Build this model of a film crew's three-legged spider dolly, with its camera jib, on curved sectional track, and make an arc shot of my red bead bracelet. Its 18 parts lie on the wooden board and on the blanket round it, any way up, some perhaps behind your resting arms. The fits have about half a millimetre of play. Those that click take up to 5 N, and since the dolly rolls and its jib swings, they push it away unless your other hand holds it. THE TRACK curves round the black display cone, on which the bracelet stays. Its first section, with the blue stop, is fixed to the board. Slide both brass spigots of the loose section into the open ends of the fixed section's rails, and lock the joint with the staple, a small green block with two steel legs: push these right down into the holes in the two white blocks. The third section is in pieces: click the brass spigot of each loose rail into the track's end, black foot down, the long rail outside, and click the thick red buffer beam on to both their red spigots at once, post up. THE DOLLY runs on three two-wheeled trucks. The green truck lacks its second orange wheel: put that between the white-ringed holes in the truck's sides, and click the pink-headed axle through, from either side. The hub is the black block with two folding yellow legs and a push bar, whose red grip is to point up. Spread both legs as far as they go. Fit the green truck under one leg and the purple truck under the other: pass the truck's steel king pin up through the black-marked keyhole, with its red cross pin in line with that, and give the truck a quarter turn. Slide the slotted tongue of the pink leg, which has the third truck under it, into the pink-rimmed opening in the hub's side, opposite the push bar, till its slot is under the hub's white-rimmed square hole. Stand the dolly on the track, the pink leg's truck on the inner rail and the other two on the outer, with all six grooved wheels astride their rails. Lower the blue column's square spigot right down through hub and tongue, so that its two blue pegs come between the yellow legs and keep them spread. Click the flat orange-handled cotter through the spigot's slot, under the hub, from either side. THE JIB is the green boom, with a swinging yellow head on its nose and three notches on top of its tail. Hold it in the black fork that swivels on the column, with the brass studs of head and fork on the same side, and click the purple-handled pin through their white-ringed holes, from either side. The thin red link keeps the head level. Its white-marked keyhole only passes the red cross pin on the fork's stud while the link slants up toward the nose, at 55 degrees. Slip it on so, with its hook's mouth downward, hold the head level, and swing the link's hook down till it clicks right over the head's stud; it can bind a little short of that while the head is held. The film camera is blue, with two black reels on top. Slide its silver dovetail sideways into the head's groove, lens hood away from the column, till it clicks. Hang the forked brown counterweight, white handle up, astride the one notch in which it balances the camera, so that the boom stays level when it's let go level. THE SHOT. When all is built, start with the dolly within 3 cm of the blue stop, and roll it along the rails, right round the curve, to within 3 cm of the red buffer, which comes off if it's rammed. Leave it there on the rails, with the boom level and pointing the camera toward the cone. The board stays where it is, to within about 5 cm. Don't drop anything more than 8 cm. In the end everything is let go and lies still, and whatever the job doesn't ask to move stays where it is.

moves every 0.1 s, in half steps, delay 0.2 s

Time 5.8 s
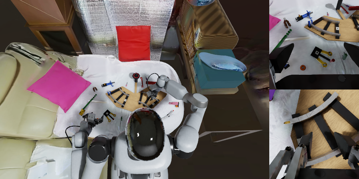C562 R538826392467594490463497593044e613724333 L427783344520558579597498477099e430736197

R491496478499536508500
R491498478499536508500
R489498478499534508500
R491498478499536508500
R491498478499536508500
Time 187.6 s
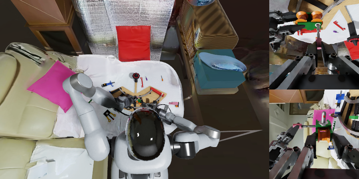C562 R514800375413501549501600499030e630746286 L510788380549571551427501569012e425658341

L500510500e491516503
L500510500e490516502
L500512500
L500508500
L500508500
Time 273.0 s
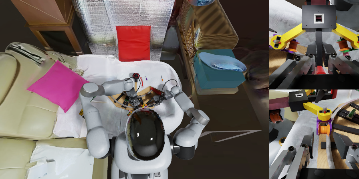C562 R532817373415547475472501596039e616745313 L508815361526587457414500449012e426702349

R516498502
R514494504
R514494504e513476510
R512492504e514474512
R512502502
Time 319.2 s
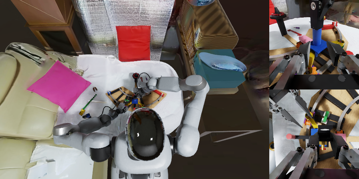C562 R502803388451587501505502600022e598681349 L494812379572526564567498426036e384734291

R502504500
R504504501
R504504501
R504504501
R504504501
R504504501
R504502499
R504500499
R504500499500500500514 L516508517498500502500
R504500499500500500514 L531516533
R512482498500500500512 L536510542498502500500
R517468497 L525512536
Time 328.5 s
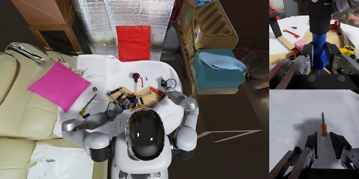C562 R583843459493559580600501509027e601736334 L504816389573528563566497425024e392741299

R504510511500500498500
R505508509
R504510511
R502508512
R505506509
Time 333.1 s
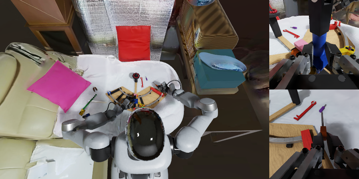C562 R560826429444558559575505565011e625719325 L504816389573528563566497425024e392741299

R460494445499470504490e508504489
R472496459499480504490
R468496459500480502490
R458496445499472504490
R467496454499476504490
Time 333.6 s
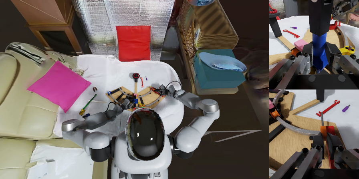C562 R552825417432557546560507580011e626718324 L504816389573528563566497425024e392741299

R470498459500478502490
R463498450500472502490
R468498459499478504490
R470502459499478504490e494514499
R466506446500472502490e490518500
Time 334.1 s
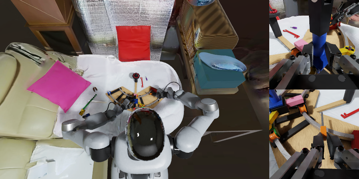C562 R543824404422555529540509591011e625719325 L504816389573528563566497425024e392741299

R468506459499478504490
R471504465499482504490
R475508464500480502490
R475508464500480502490
R480508471500486502490
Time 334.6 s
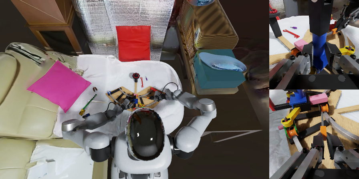C562 R535826392416554510519510598011e622721326 L504816389573528563566497425024e392741299

R483510479500490500490
R484512483498492500490
R483510489500494502490
R489510492
R489508490500496500490
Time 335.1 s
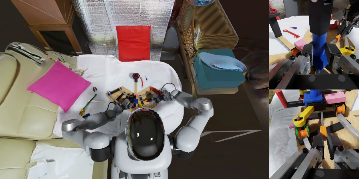C562 R531827388415553504511511599011e620723328 L504816389573528563566497425024e392741299

R487506492500494500490
R487506492
R493506495
R497506495
hold
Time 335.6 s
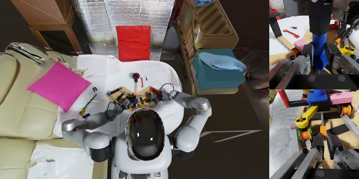C562 R529829386415553502508511599011e618724329 L504816389573528563566497425024e392741299

hold
hold
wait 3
R494500501502498502490
R486502502504498503490
R482502501506498501490
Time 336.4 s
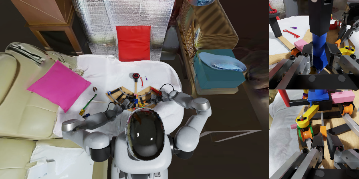C562 R528829386415553501508510599011e617725329 L504816389573528563566497425024e392741299

R483500503506498501490
R486498500
R486500500504498503490
R486500502506498503490
R488500502
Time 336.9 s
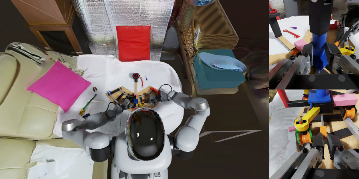C562 R524830386414552502506506600011e616726330 L504816389573528563566497425024e392741299

R490500502
R491500503e501510494
R494498501e501510492
R498496502
hold
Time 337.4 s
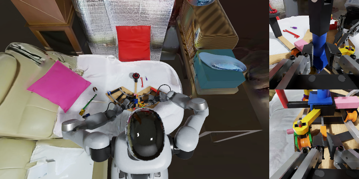C562 R522831386414551502505505600011e615727330 L504816389573528563566497425024e392741299

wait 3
R498498500
R498498500
R494498499
R490498500
R486498502
R484498502
R482496501
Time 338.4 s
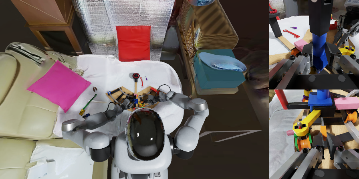C562 R521831386414551502506505600011e615728329 L504816389573528563566497425024e392741299

R480496501
R478496501
R482498499
R480498499
R482498499
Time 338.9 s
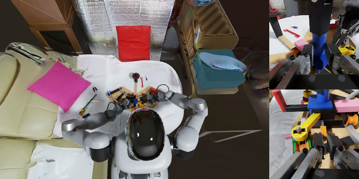C562 R517830387414551503506505600011e614728330 L504817389572529563566497425024e392741299

R480498499
R480498499
R480498499e494510497
R482498499e496510497
R486498500
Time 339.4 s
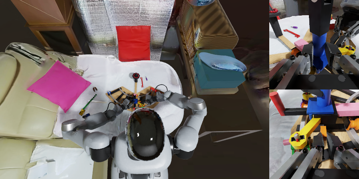C562 R514830387414551503506505600011e613729331 L504817389572529563566497425024e392741299

R492498499
R494498499
R494498499
R494498499
R494498499
R494498499
R494498499
R500498500
R506496499
R504496499502500500514 L498502500
R502496498502500500507 L496504499
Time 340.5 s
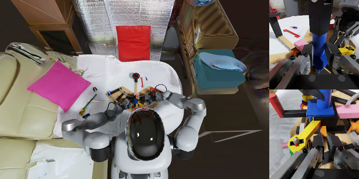C562 R513830387414551502506505600011e613729330 L504816389573528563566497425024e392741299

R518486499500500502505 L494506501500498502514
R538476502 L491506503500498502512
R546468505 L483500493500500502510
R536466504 L470502483
R528470500 L466504483
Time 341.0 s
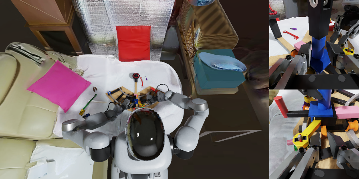C562 R519825386414551503506505600018e617727328 L504814388573527562565496425034e391741298

R518482499 L478508486
R508492499 L480508487
L476506486
R504500501 L476506486
R506500503 L480506487
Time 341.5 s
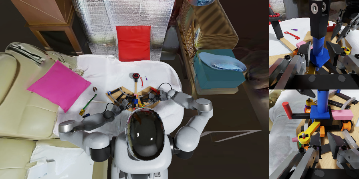C562 R522822386414550502505504600018e620724327 L501812386573527563566497425034e388738296

R506500503 L482508487
R506500503 L481510489
R506500503 L481510489
R506500503 L479508491
R504502503 L483512491
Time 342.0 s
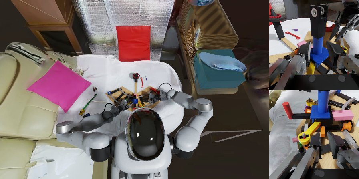C562 R522822386414550502505505600018e620724327 L499810384573527562565497424034e386736294

L487514494
L488516496
L486516498
L486518498
L486518498
L486518498
L488516496
L488516496
L490512498
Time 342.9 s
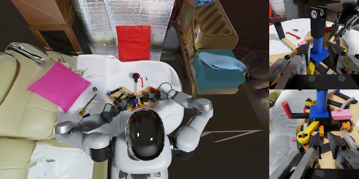C562 R522822387414550503506504600018e620724327 L498810383573527562565497424034e385735294

L490512498
L490512498
L492508499
L492508501
L494508501
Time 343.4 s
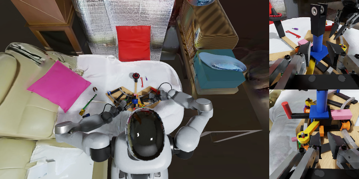C562 R522822387414550503506505600018e620724327 L497810383573528562566497425034e385735293

L494506499
L496506499
L496506499
L494506499
L494506499
L496506499
L496506499
L494506499
L494506499
L496506499
R505496519500510498526 L465508501493498507510
R508494538499520496526 L435510504484496514510
R511490546499524496519 L418504509481494517507
R504488529500512500505 L456496507491498509500
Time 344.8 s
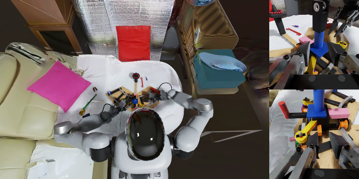C562 R524823390415552508513505599038e621724327 L491813383571535561567495426042e383732292

R504490529500512500500 L459496506491498509500
R507492544498520498500 L441506503484496514500
R508490550499526496500 L419502512483494516500
R504490529500514498500 L456498507493498509500
R502494527500512500500e505508491 L454502507493498509500
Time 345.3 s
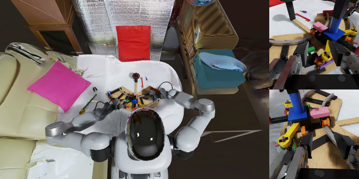C562 R526821400419555523531506595043e623723325 L475813384564551558570493429043e378721288

R508498542500520498500e504510490 L441512503484498512500
R510498550501526496500 L419510512481494515500
R509498548499524496500 L419510514483494516500e493484483
R507500544498522498500 L422512510483496516500e494488485
R507500546498524498500 L420516508483494518500
